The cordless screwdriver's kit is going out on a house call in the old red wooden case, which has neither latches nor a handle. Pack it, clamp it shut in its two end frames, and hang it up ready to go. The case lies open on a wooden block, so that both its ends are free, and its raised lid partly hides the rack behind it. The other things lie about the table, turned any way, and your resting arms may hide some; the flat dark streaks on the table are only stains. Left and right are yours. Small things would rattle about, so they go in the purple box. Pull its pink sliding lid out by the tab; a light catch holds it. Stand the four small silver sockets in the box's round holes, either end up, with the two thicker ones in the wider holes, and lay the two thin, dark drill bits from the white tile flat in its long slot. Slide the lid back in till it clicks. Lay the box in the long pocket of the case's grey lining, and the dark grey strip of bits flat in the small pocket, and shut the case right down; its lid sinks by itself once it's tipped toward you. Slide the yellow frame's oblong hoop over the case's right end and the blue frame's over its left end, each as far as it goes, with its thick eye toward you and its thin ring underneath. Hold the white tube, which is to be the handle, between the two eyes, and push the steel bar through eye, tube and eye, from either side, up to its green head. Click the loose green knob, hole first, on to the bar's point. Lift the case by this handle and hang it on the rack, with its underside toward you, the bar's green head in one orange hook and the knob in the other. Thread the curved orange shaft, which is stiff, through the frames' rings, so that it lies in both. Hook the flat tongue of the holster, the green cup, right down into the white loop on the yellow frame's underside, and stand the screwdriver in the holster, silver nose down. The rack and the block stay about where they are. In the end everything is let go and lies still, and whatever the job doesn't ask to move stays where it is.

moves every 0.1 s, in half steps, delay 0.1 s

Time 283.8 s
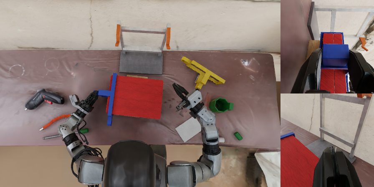C580 R535662288435512575575497566000e570666208 L450696285556501583501400500032e438682213

hold
hold
hold
L516502497
L528502496
L526502497
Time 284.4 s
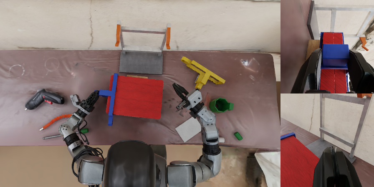C580 R535662288435512575575497566000e570666208 L452696285556501583501400500032e440683212

L522500497
L520500497
L520500495
L512500495
L512500495
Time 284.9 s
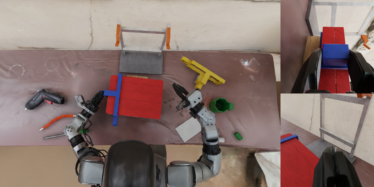C580 R535662288435512575575497566000e570666208 L456696285556501583502400500032e444685211

L512502497
L512500497
L512500497
L516502495
L514502497
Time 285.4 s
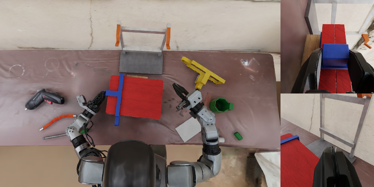C580 R535662288435512575575497566000e570666208 L458696284556501583502400500032e445685210

L510502497
L506502498
L506502498
L506502498
L506502498
L506502498
L506502498
L506502498
L506502498
L504502498
L504500498
L504500498
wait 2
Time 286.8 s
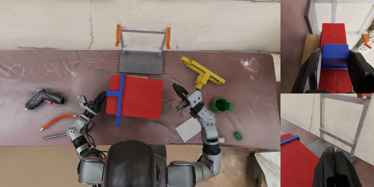C580 R535662288435512575575497566000e570666208 L459696284555501583502400500032e446686209

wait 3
R514516501492510500500
R528532500486520501500
R540544502478530503500
R544544502478534503500
R548544503476538505500
